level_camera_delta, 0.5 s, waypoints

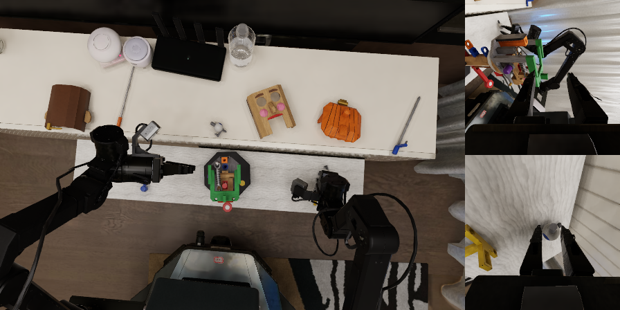R 286 957 -26, 12 86 50, 13 -51 85, 23. L -98 659 -2, 98 17 -4, 17 -98 -11, 44. Camera 870, -1 100 5, 100 1 0

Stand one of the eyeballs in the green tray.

R502511509501500500497 L500500500500500500501
